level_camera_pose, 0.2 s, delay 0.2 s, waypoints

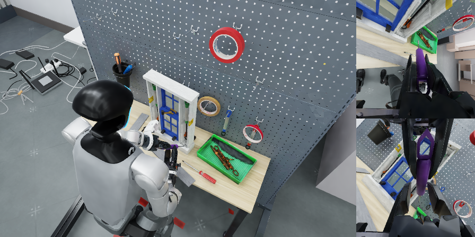R -26 858 545, 9 -39 92, 68 -65 -34, 33. L -44 836 537, 72 66 20, 68 -64 -36, 19. Camera 1014, 0 77 64, 100 0 0
R494715386509461592568435466033 L489709384572566520568436464019

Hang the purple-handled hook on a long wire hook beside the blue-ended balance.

R494714387510460591568436465000 L489709384572566520568436464000
